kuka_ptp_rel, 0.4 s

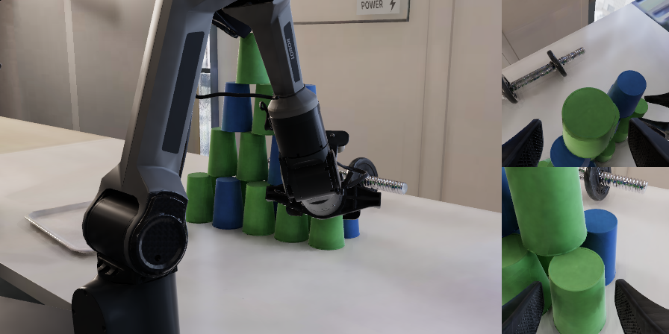R joints -5 112 -35 -43 -52 16, 412 -225 73, 78 45 -43, 49 -87 0, 56. L joints -40 107 -119 1 57 -4, 414 -34 342, 60 -42 -68, -58 -82 0, 64. Camera -298 -728 321, 71 67 -21, 68 -73 0

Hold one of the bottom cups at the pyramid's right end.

R: PTP_REL {A1 1.88, A2 2.82, A3 -2.22, A4 2.46, A5 -0.67, A6 -1.03}
R: GRIP(55.4)
L: PTP_REL {A1 0.17, A2 2.10, A3 -0.14, A4 -0.19, A5 -1.88, A6 0.20}
L: GRIP(63.5)
